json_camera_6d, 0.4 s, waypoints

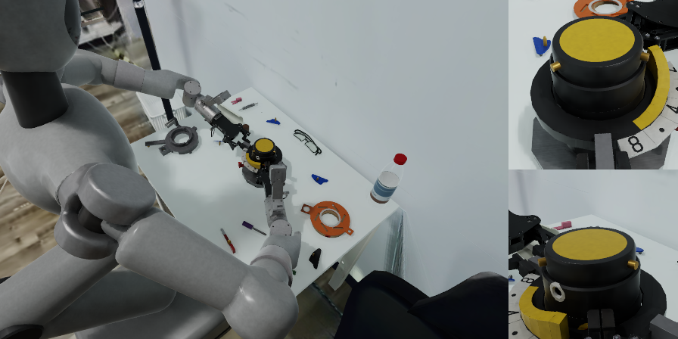R 43 -13 1016, -11 -77 63, 99 -8 7, 2. L -35 -91 1092, 74 67 -7, -61 62 -49, 20. Camera 878, 0 -63 -78
{"right": {"position": [0.043, -0.013, 1.016], "rotation": [0.002, -0.635, -0.773, 0.994, -0.083, 0.070], "gripper": 0.002}, "left": {"position": [-0.035, -0.091, 1.092], "rotation": [0.287, -0.399, -0.871, -0.614, 0.621, -0.487], "gripper": 0.020}}

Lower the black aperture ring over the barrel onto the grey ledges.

{"right": {"position": [0.042, -0.012, 1.010], "rotation": [0.008, -0.648, -0.762, 0.994, -0.081, 0.079], "gripper": 0.017}, "left": {"position": [-0.054, -0.105, 1.094], "rotation": [0.288, -0.398, -0.871, -0.616, 0.619, -0.487], "gripper": 0.020}}
